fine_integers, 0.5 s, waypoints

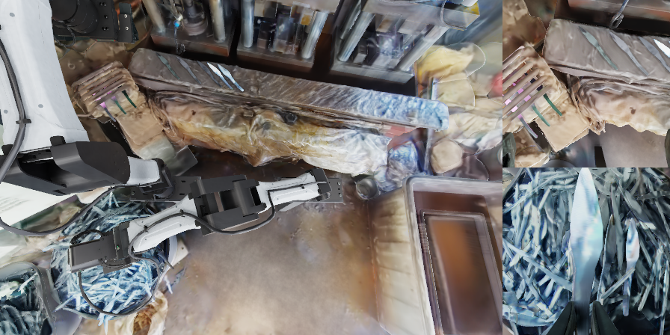R -191 369 506, -17 57 -80, 97 26 -2, 13. L 273 278 831, 50 2 -87, 1 -100 -1, 98. Camera -136 -4 1216, 29 -5 -96, 0 -100 5
-19126,36944,50591,-15774,-20450,-4982,1253,27267,27757,83059,-30173,-119,-8109,9820

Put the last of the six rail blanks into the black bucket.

-18975,40486,42969,-16081,-19898,-5743,0,27254,27758,83064,-30174,-129,-8110,9820
